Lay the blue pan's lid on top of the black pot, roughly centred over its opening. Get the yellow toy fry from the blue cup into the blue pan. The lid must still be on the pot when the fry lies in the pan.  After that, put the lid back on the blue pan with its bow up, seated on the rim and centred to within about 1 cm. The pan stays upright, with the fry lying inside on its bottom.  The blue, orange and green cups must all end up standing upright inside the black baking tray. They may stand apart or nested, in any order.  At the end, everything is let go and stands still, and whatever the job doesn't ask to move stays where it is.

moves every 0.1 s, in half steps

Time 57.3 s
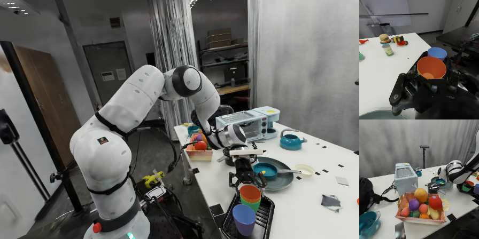C518 R552638363482542411402499520089e497515389

hold
R508464531
R514432563
R518426588510496500500
R515428601518492501500
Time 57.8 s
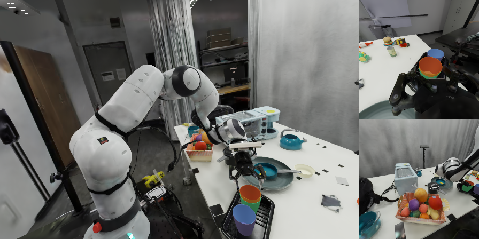C518 R555631370483543411402501519089e496514390

R508438596525490503500
R503450593532486508500
R499462592540484509500
R495478574536486510500
R496484576540486509500
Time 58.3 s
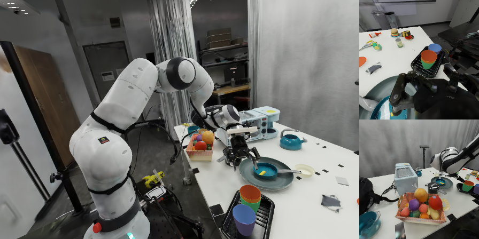C518 R559624388490557418401498510089e492507389

R494486578545484510500
R492490565540486509500
R490486569542484508500
R490484577547482510500
R488488565540484509500
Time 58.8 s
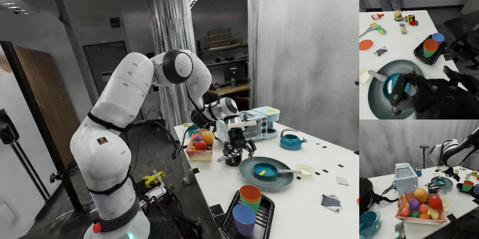C518 R561622402496573432400494500089e491501386

R489486571542484508500
R490486579544482508500
R488490569538484509500
R489490573540482509460
R491492581544480508460
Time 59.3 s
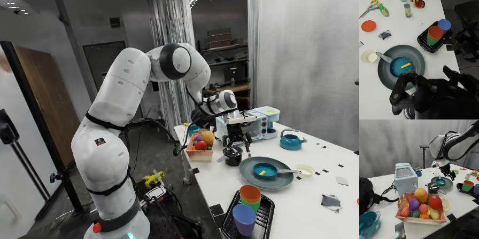C518 R563620416499586449401493489082e490497382

R489494571540482507460
R490494575540482507461
R491494581542480506471
R491496573538482505480
R492498577540482505490
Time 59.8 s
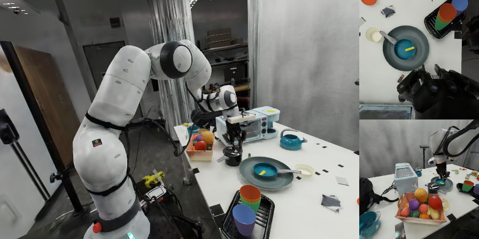C518 R565620431501595468402494479038e491495380

R492500575540482505500
R493500572538482505500
R491500550527486505500
R492502544525488503500
R492504544523488504500
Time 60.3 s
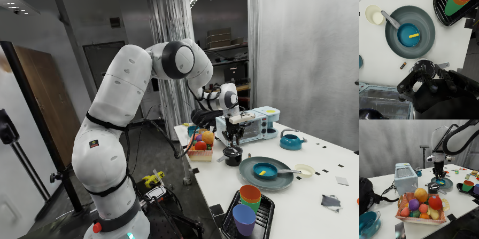C518 R565620441501599484404496471037e492495378

R492506544523488502500
R493508540521490502500
R494508536519490503500
R494508532517492503500
R496508531516492501500
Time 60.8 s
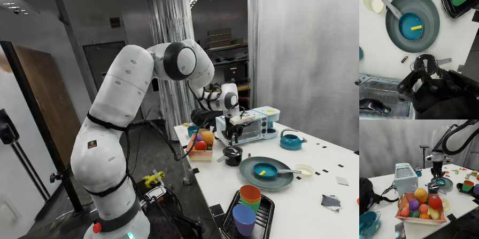C518 R566621446500600492405498467037e493496377

R496506531516492501500
R496506531516492501500
R497506525513492502500
R495506519510494500500
R497504517508496501500
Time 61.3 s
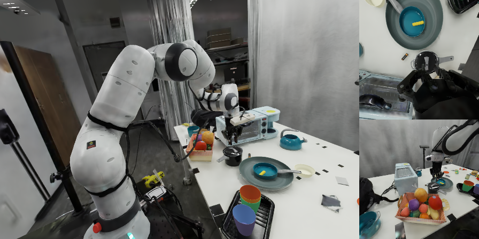C518 R566621449500600496406499466037e494496376

R497504517508496501500
R497504515508496501500
R497504515508496501500
R496504511506496501500
R497502507
R496500503
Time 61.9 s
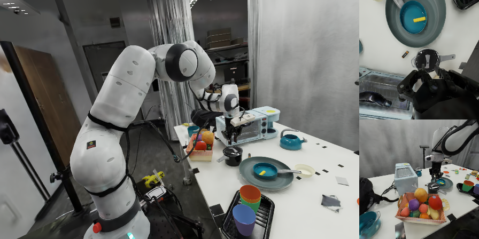C518 R566622451499600500407499464037e494497376

hold
hold
R497500496
R497500496
R497500496
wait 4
R500514498
R498530498
R500540498
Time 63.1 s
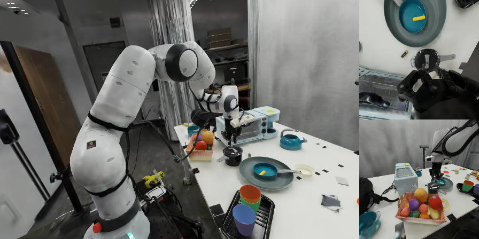C518 R564623451499600500407499464037e494497377

R502546500
R504544501
R508538501
R510532500497502496500
R510528500
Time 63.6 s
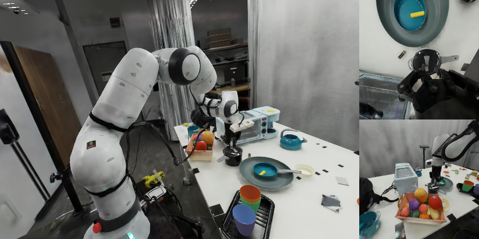C518 R563629451498600501407499464037e496500377

R510526500
R511526502
R511522502
R511516502
R513512502
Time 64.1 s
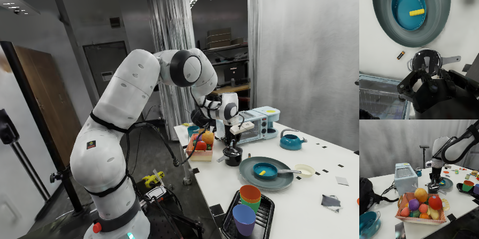C518 R563632450498600501407499464037e497501378

R513510502
R513508502
R513508502
R513508502
R511506504
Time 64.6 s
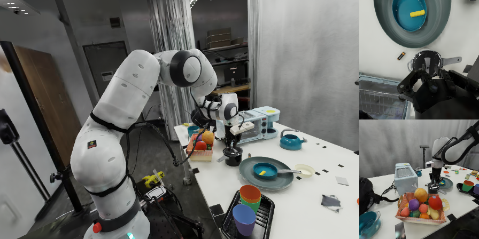C518 R564633450499600500407499464037e496501379

R509504504
R507502503
hold
hold
hold
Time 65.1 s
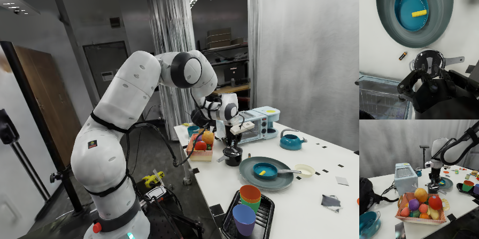C518 R565633451501600500407500464037e497502379

hold
R497500496
R497500496
R497500496
R497500496
R497500496
R497500496
R497500496500500502463
R496500499500500502463
R495500497500500502465
R495502497500500502475
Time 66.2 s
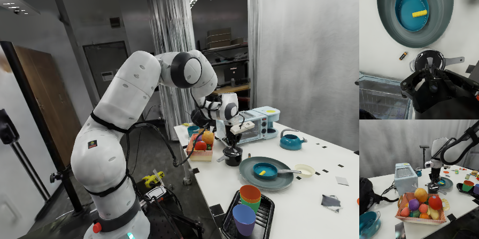C518 R565633451501600500407500464014e497502379

R495502497500500502484
R496502499500500502489
R496502499500500502489
R496502499500500502489
R496502499
R496502499
R496502499
R496502499
R504464489
R514426479
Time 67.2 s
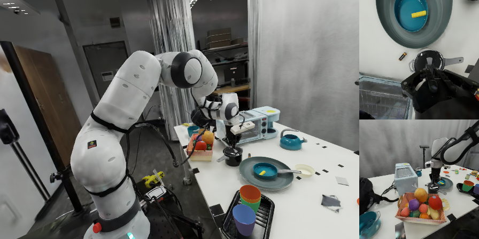C518 R565632450499600499406499465012e497502378

R533426457
R551432444
R557450436
R557468432
R557478432
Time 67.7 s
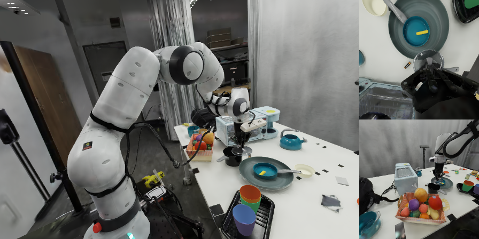C518 R575627438499600498406498466012e499499372

R555480437
R558484438
R560490440
R559494446
R549496467
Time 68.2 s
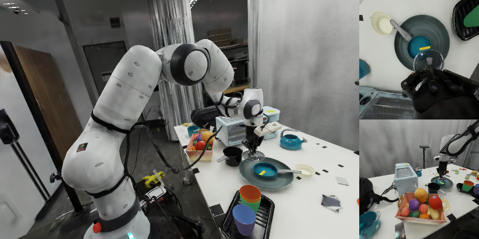C518 R584627423498600498406498465012e502500366

R547500477
R546502485
R545502490503498495490
R545502492503498495490
R544498494503498495490
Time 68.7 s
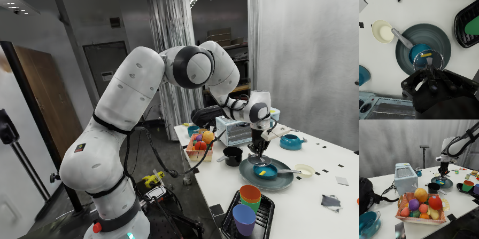C518 R588630417497600498406497465012e504502364

R540496499503498495490
R539494501503498495490
R537494501503498495490
R537494501503498495490
R535492502503498495490
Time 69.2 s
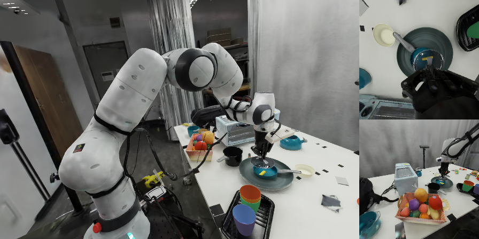C518 R590632414497600498406497465012e505503363

R531490504503498495490
R528488509503498495490
R527486511503498493490
R525486514503498493490
R525486514503498493490
R525486514503498493490
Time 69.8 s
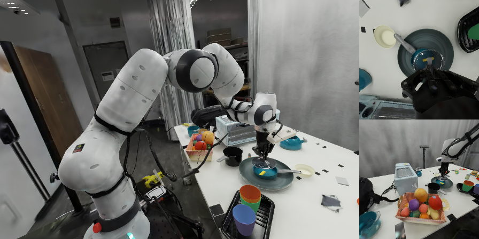C518 R592632414498600499406497465012e506504363

R523488512503498495490
R516492511
R510498508
R503502506
R500504502
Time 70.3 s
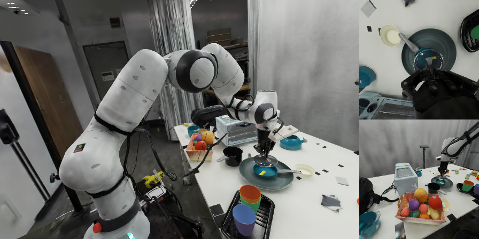C518 R594630415499600500407499464012e506504364

hold
hold
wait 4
R500518498
R500534498
R500546498
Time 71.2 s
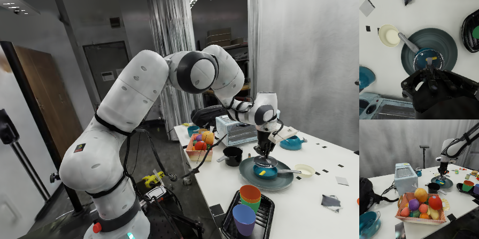C518 R594633415499600500407500464012e506505364

R500540498
R502536500
R504530501
R504526501
R504524501
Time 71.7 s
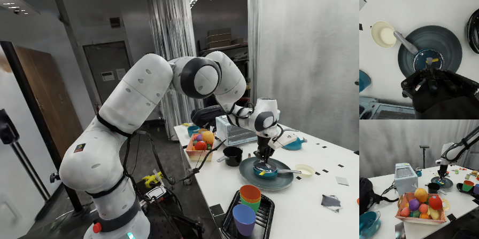C518 R594639415499600501406499465012e508509365

R504522499
R504522499
R504522499
R504518501
R504512501
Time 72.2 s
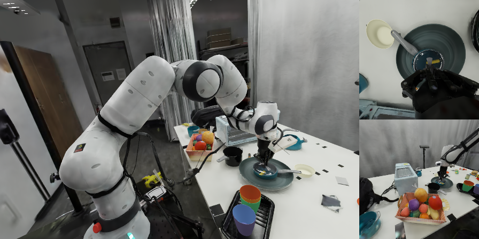C518 R594643415499600501406499465012e509511365

R504508501
R504504499
R504502499
R504502499
hold
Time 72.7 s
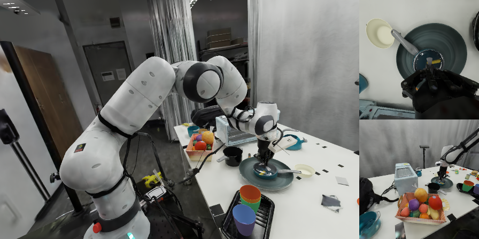C518 R594643415499600501406499465012e509512365

hold
hold
hold
R500500498500502498526
R500500500500502500526
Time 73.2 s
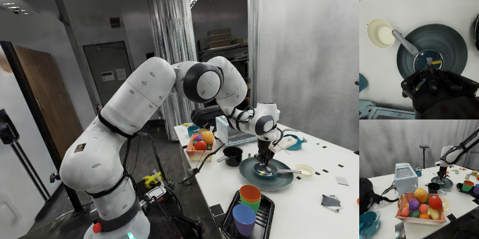C518 R594644415500600500407500464016e509512365

R498500500500502500526
R498500498500502500517
R498500498500502500508
hold
hold
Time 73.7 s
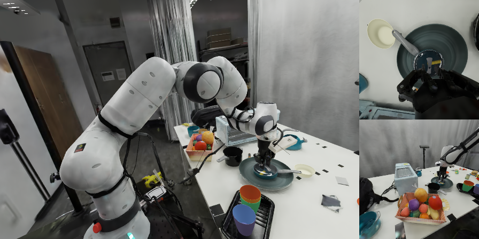C518 R594644415500600500407500464038e509512365

hold
hold
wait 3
R498452500
R498404500
R496358499
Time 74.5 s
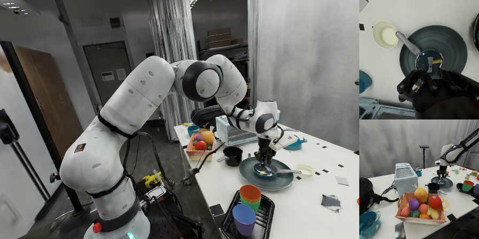C518 R596639415502600500406502465038e508510365

R487328496
R477366494499500506500
R468414494499500508500
R466464492501502508500
R468492494502502510500
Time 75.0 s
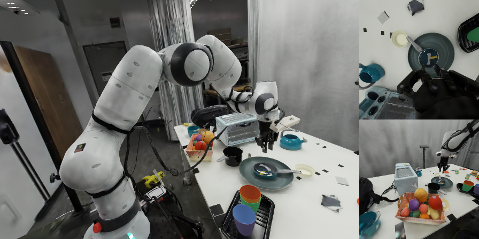C518 R597620415504600499407503464038e503500363

R471498495502502510500
R477494498503502507500
R482490501503500506500
R488488500
R492488499
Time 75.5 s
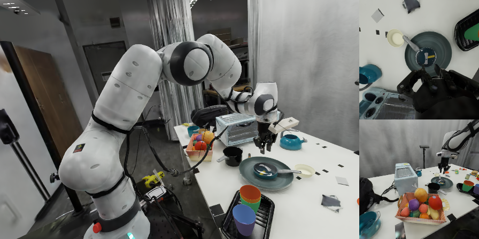C518 R595620415500600500406500465038e503499363

R496492501
hold
hold
hold
hold
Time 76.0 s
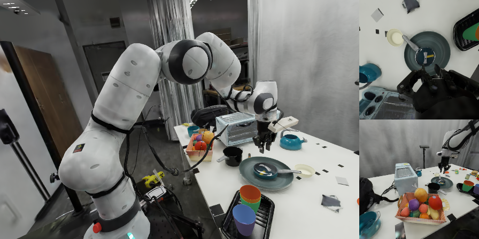C518 R594619415500600500406500465038e502498362

hold
hold
hold
hold
hold
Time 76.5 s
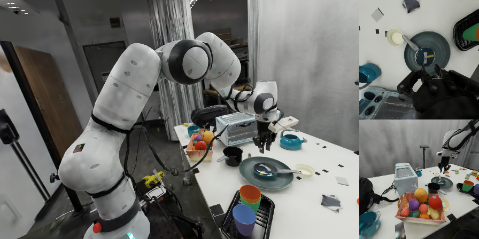C518 R594619415500600500407500464038e502498362

hold
hold
hold
hold
hold
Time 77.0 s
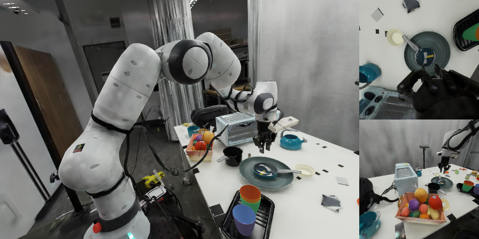C518 R594619415500600500407500464038e502498362

hold
hold
hold
hold
